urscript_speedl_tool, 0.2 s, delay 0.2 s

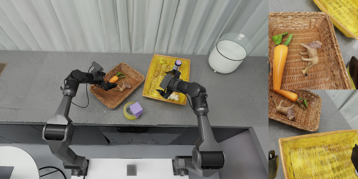R 164 644 456, -51 58 64, 50 -40 77, 96. L -141 700 511, 66 61 44, 61 -9 -79, 111. Camera 874, 1 84 53, 100 -1 0

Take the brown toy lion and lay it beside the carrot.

halt
